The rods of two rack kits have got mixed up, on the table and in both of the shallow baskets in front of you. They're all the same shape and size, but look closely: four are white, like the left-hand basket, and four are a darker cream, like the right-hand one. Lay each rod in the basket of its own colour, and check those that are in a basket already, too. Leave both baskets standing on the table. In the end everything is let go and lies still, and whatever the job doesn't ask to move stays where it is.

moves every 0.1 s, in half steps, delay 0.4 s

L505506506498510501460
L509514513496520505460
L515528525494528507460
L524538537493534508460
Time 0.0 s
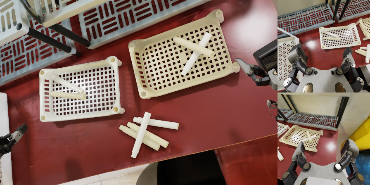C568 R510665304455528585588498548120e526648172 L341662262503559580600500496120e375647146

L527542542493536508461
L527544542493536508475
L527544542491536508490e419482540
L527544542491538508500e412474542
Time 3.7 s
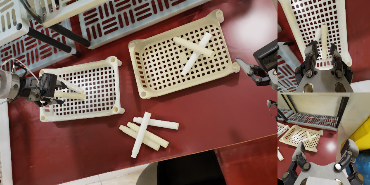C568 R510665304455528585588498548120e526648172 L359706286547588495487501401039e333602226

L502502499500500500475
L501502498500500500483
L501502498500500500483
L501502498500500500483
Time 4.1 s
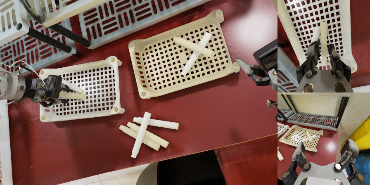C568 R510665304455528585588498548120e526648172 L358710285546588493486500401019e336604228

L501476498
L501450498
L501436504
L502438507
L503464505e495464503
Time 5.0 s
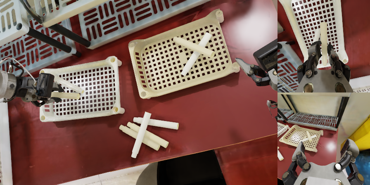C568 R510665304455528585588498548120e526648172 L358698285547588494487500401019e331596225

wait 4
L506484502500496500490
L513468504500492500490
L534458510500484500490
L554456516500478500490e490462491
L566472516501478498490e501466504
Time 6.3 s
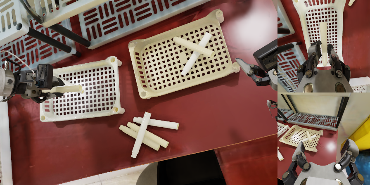C568 R510665304455528585588498548120e526648172 L368689289547588502503500400019e329589224

L571498515500478500490
L573498516500478500490
L573498516500478500490
L573500516500478500490
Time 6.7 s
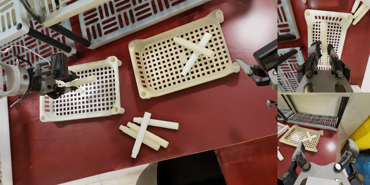C568 R510665304455528585588498548120e526648172 L382690292546589509521499402019e331587226

L573502514501478498490
L573502514499478498490e520526516
L572502511498478499490e522530517
L576500512499478498490
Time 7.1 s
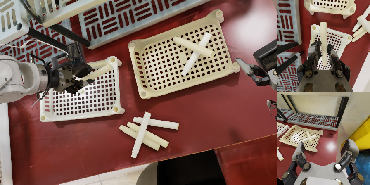C568 R510665304455528585588498548120e526648172 L396689296543589518539500408019e335588230

L576500512499478498490
L573500516500478500490
L573500514500478500490
L575500514498478499490
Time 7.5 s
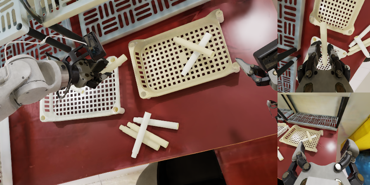C568 R510665304455528585588498548120e526648172 L410689300539588525554500416019e340591235

L573502516498478499490e546538520
L571504515501478498490e549544519
L571510513499476498490
L559526512498476499490
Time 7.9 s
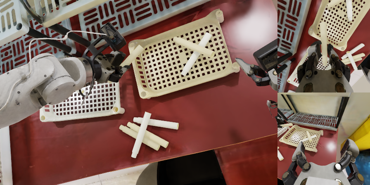C568 R510665304455528585588498548120e526648172 L424689304534588532568500427019e348596240

L549540511500476500490
L528548504498476499490
L517546499499476498490
L506540500499478498490
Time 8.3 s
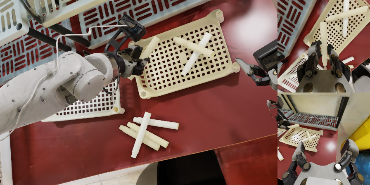C568 R510665304455528585588498548120e526648172 L438691307528588538580500440019e359603244

L503536497498482499490
L501528498498490499490
L503524497
L500520500e505522491
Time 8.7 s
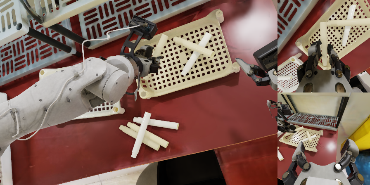C568 R510665304455528585588498548120e526648172 L442700308522588542589500454019e366610244

L501518498e505520491
L501516496
L500514500
L502510501
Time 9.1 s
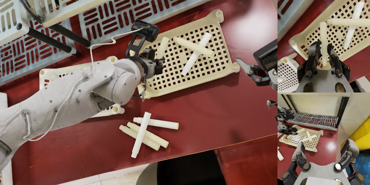C568 R510665304455528585588498548120e526648172 L442705309520588543591500458019e369614243

L501512498
L501514498
L501512498
L501508498500500500514
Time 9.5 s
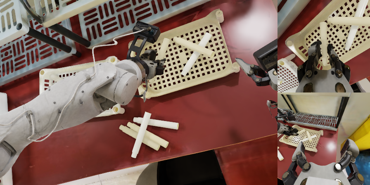C568 R510665304455528585588498548120e526648172 L442707308520588542591499459019e369616243

L500506500500500500513
L500506500500500500510
hold
hold
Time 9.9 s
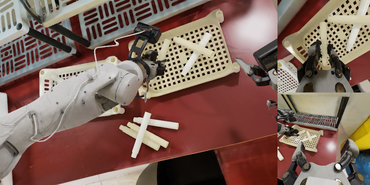C568 R510665304455528585588498548120e526648172 L442709308520588543591499458020e370617242

hold
hold
L501486498
L501472496
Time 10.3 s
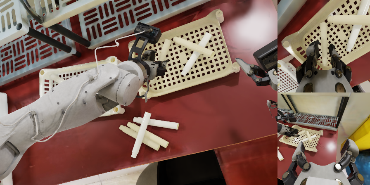C568 R510665304455528585588498548120e526648172 L442709308520588543591499459030e370617242

L502440501
L506416502
L526418504502504501513
L544436499502508501513
L557464492500508500508
L558482494500508500500e536508507
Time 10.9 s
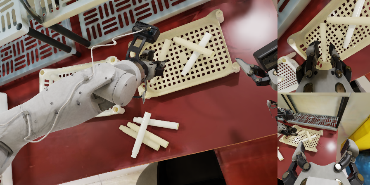C568 R510665304455528585588498548120e526648172 L442699307520589542591500459030e369613244

L552494493500508500500e537514503
L550500492499506498500
L542506494498506499500
L535508496500508500500
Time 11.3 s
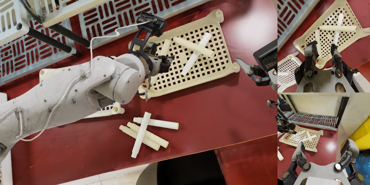C568 R510665304455528585588498548120e526648172 L452691307521588542588501453042e372609246

L524512497500508500500
L518516497500506500500
L513516500500506500500
L511514499500508500500
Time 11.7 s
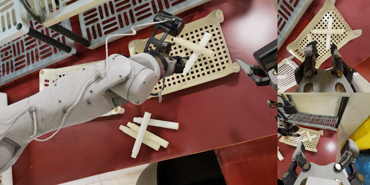C568 R510665304455528585588498548120e526648172 L461691306524588540586500448042e378611247

L506512500500506500500
L504512499500504500500
L504508499
L504508499
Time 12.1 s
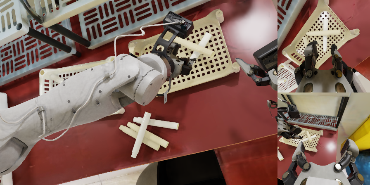C568 R510665304455528585588498548120e526648172 L464694305527588539583500444042e381612246

L504510499
L502510499
L501508498
L500506500
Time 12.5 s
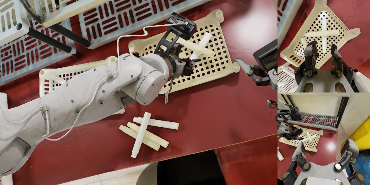C568 R510665304455528585588498548120e526648172 L465696305527588539582500442042e382613246

L500504500
hold
hold
hold
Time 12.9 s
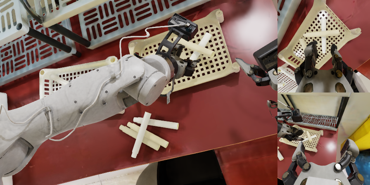C568 R510665304455528585588498548120e526648172 L466698305527588539582500442042e383613246

L499518502
L499536504498502501500
L498552501
L499554502
L499542498
L497526497
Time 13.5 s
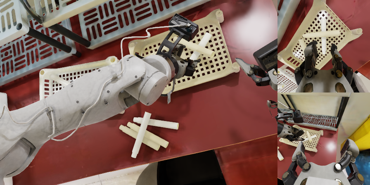C568 R510665304455528585588498548120e526648172 L466701305528588538581500441042e385615245

L498510499500500500460
L500504500500500500460
L500500500500500500472
L500500500500500500482
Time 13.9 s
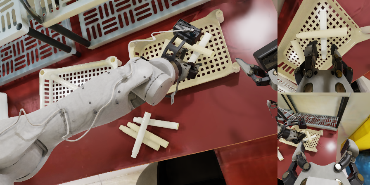C568 R510665304455528585588498548120e526648172 L466709305527589537581500442042e388619243

L500500500500500500482
L500500500500500500482
L500486500487500509490
L500470500474500517490
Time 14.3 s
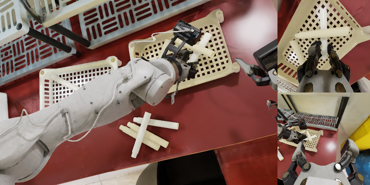C568 R510665304455528585588498548120e526648172 L466710305527589537581500442019e390618244

L503458511473498521490
L504460516473498521490e608470489
L488476492486498512490e525492499
L472490467
L461496451
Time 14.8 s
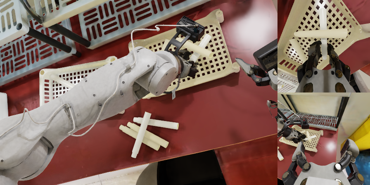C568 R510665304455528585588498548120e526648172 L466706304518596523581499441019e395615245

L471490452
L483490468
L485490475
L482488478
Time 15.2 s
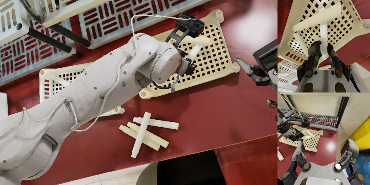C568 R510665304455528585588498548120e526648172 L461703299512598517582500442019e395613245

L482490478
L487492481e474508496
L488494484e480508496
L495496488
